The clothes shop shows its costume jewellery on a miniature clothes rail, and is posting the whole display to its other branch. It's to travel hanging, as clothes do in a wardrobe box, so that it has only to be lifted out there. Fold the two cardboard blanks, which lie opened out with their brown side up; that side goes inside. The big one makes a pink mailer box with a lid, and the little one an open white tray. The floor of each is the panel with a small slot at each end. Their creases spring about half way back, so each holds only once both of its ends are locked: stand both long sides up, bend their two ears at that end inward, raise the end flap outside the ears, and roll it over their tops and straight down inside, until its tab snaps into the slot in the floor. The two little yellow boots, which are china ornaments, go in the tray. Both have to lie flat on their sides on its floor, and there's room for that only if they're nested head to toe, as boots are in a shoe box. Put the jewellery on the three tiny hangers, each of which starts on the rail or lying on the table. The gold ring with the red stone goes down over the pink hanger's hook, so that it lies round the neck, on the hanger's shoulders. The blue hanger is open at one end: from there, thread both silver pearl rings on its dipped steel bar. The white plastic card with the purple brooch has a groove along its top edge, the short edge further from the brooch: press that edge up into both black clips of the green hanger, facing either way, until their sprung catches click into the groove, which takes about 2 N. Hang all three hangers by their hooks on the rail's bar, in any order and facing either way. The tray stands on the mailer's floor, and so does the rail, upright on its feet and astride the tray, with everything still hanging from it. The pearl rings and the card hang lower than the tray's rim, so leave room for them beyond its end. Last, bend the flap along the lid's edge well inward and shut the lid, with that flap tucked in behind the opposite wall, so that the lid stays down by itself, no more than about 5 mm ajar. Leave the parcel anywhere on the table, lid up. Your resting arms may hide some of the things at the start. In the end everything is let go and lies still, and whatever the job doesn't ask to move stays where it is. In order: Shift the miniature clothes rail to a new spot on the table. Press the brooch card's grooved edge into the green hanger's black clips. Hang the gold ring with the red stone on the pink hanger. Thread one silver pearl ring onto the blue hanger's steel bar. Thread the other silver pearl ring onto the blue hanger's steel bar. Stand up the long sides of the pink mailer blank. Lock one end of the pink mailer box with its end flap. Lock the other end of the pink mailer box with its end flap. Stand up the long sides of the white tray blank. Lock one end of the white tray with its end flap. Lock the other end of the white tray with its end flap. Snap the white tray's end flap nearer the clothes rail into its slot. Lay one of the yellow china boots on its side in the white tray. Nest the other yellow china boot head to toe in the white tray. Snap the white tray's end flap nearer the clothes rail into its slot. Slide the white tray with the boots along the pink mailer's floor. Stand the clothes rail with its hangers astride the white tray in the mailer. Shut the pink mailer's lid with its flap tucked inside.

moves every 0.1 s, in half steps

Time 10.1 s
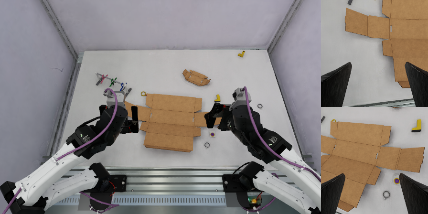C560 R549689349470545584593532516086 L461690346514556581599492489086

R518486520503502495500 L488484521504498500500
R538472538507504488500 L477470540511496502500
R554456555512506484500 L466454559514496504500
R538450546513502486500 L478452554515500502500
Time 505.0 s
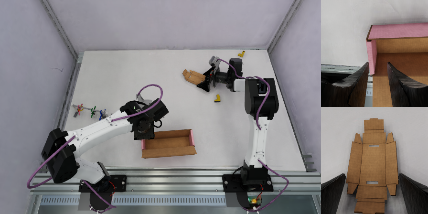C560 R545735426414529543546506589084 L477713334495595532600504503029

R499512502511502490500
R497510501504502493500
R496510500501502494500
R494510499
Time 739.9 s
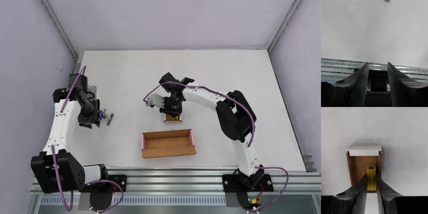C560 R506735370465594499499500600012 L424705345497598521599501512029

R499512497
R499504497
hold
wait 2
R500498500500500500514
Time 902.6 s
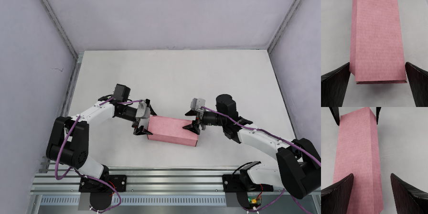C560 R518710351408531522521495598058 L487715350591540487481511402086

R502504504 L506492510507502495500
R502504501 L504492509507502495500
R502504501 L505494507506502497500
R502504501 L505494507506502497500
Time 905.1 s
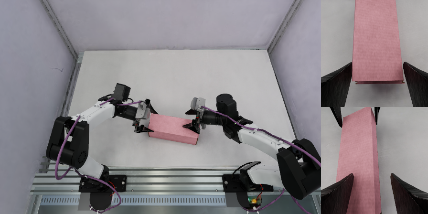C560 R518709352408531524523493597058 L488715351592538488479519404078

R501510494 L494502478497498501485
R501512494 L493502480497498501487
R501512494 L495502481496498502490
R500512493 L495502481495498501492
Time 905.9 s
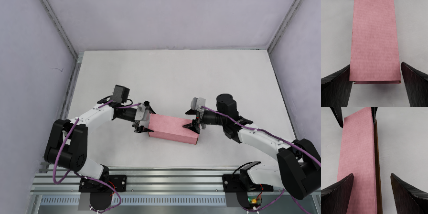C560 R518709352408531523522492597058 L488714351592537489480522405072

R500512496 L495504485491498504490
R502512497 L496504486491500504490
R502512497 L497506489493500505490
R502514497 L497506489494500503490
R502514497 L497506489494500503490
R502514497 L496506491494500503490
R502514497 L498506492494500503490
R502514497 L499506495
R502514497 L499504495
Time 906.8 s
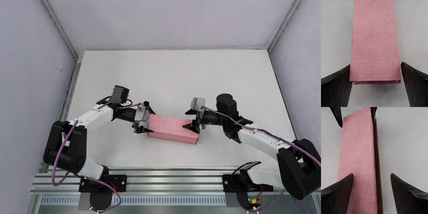C560 R518708352407531523521493597058 L488714350592537489480521404072

R502514497 L499506495
R502514497 L499506495
R502514497 L499504495
R502514497 L498504496
R504512498 L498504496
R503512499 L499504497
R503512499 L499504497
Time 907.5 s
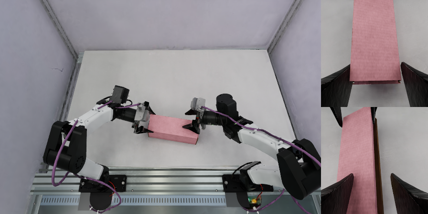C560 R518709351407531522521493598058 L488714350592538489480520404072

R503512499 L498504499
R503512499
R503512499
R504512500
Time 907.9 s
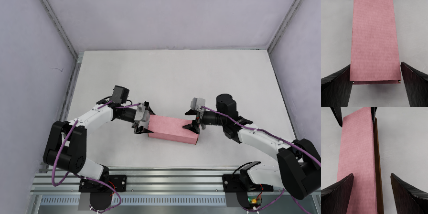C560 R518709351407531522521494598058 L488714349592538489480519404072

R503512502
R503512502
R503512502
R503512502
R503512502 L501504503497500501490
R503512502 L501504503495500501490
R503512502 L501506505491500504490
R503512502 L501506505489500503490
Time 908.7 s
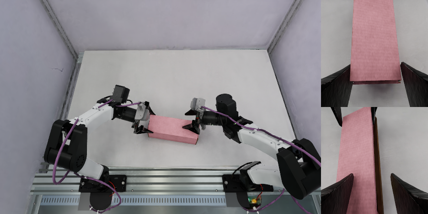C560 R518709351407531522521494598058 L488714349592538487480516403071

R503512502 L501506505489500503490
R503512502 L501506505492500502490
R503510502 L501506505492500502490
R503510502 L501506505489500503490
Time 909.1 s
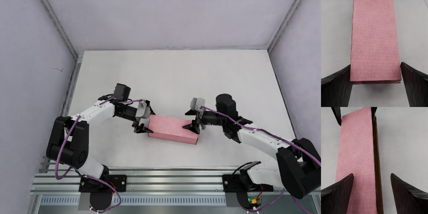C560 R518709352408531522521494597058 L488715350591539486480511403071

R502510501 L501506505492500502490
R503510499 L501506503495500501490
R502508497 L499506502497500501504
R502508497 L500504500
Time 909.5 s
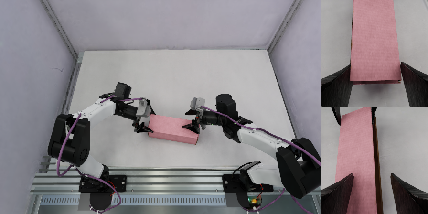C560 R518710352408532523522494597058 L488715350591539484480508402071

R502508497 L500504500498500499490
R502508497 L500504500
R502508497 L500504500
R502508497 L500504500498500499504
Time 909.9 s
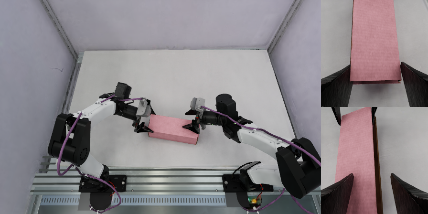C560 R518710352408532523522494597058 L488715350591539484479508402071

R502506497
R501506498 L500502500500500500490
R501506498
R501506498
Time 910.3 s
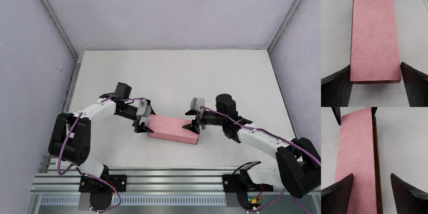C560 R518710352408532523522494597058 L488715350591539484479507402071

R501506498 L500500500500500500504
R502496501
R501486505 L500500500500500500490
R503484511
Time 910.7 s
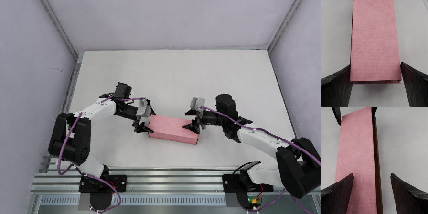C560 R518710352408532523522494597058 L488715350591539484479507402071

R503484515
R504482521 L500500500500498500504
R505478526
R504478525505500503500 L500500500500498500490
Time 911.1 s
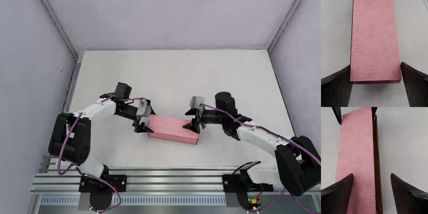C560 R518710352408534521521498598058 L488715350591539484479507402071

R504482525510502503500
R503488523510502503500
R503486523512502503500 L500500500501500498504
R503486523512502503500
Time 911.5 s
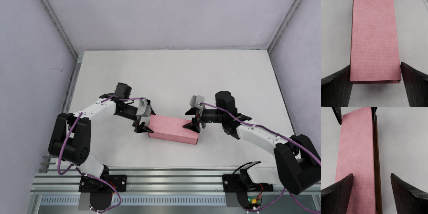C560 R518710352408534519520499598058 L488716350591539484480506402071

R503486523512504503500 L500498500503500499490
R503486523512504503500
R503486523512504503500
R503486523512504503500 L499498502503500499504
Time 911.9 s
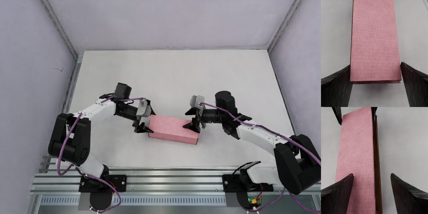C560 R518710352408534519520499598058 L488716350591539484480507402071

R503486523512504503500
R503486523512504503500 L499498502500500500490
R503486523512504503500
R503486523512504503500
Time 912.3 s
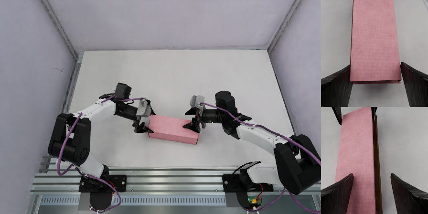C560 R518710352408534519520499598058 L488716350591539484480507402071

R503486523512504503500 L499500502500500500504
R503486523512504503500
R503486523512504503500 L499498502500500500490
R505490524512504503500 L500498500500500500508
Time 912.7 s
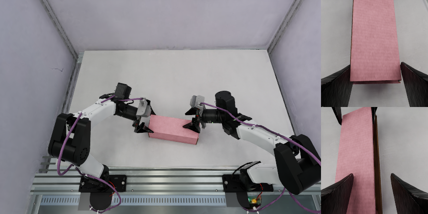C560 R518710352408534519520499598058 L488716350591539484480507402071

R505494524512504503500
R504500525512504503500
R504504525512504503500
R504508525513506501500
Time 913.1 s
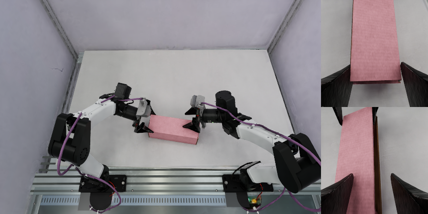C560 R518710353407532518519500598059 L488716350591539484480507402071

R505512526512506500500
R508516526511508497500
R508522526509508496500
R509518524509510496500
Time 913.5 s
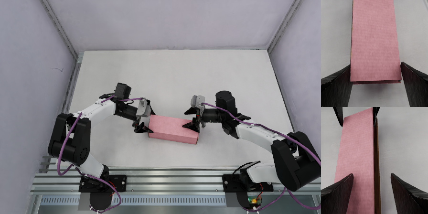C560 R517710353406530517517498598059 L488716350591539484480507402071

R509518524509510496500
R511516525509510496500
R511516525507510495500
R512516523507512495500
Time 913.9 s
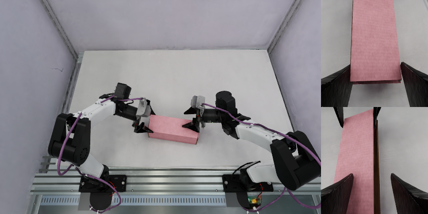C560 R517710353406529517516497599059 L488716350591539484480507402071

R512516523507512492500
R514518524507512492500
R514520524505512491500
R514522524505512491500
R514520524505512491500
R514520524505512491500
R514520524505512491500
R514520524505512491500
R514520524505512491500
R514520524505512491500
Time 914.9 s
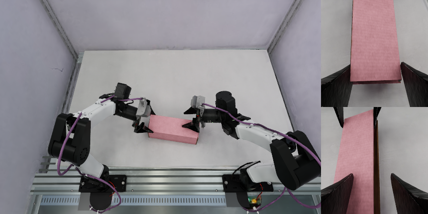C560 R517710353406528517516497599059 L488716350591539484480507402071

R510518518505512491500 L502500501501500498514
R508518514505512491500
R506516510504512493500 L501500503501500498496
R504512505505510496500 L498500508503500499489
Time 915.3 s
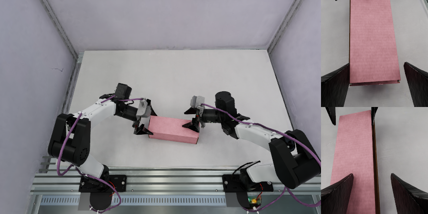C560 R517711354406530518518496598059 L488715349591539483479506402079

R503512506505510496500 L499500509503500499491
R505514507503508495500 L499500506
R505516507501508494500 L499500506
R505516507501508494500 L499500506
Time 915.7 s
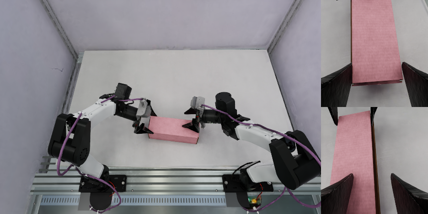C560 R517711354406529519518495598059 L488715349591539483479506402075

R505516507501508494500 L499500506
R505516507500508496500 L499500506
R505516507500508496500 L500500504
R505516507500508496500 L500500504
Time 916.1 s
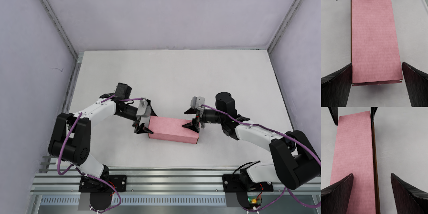C560 R517711354406529519518495598059 L488715349590539483479507402075

R505516507500508496500
R505516507500508496500
R505516507500508496500
R503516506500508496500
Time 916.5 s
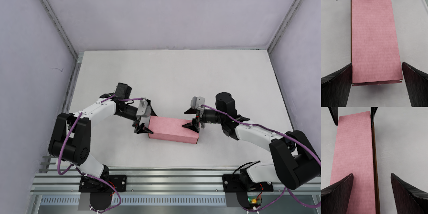C560 R517711354406529519519495598059 L488715349590539483479507402075

R503516506500508496500
R505516507499508495500
R505518507500508493500
R504516505500508493500
